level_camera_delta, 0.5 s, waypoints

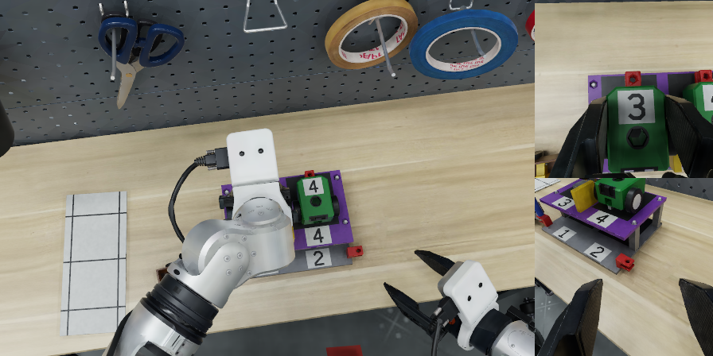R 171 724 142, -65 41 64, 71 4 70, 55. L -13 686 235, -6 83 56, 99 -2 13, 40. Camera 787, 0 94 35, 100 0 0

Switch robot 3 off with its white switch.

R502505499502499497501 L498502504501500504489
